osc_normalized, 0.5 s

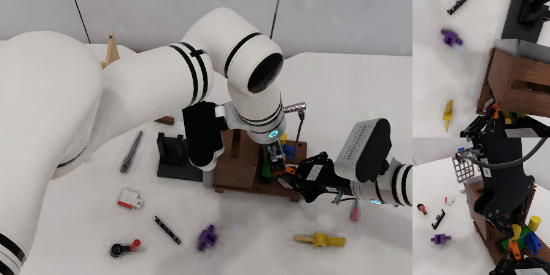R 393 -85 63, 34 62 -70, 88 -48 0, 9. L 403 -55 109, 9 -25 -96, 98 17 5, 16. Camera 94 51 776, 46 2 -89, 4 -100 0

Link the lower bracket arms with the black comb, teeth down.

[0.002, -0.004, -0.001, 0.000, 0.000, 0.000, 0.23, 0.003, 0.004, -0.002, -0.003, 0.002, -0.001, 0.29]
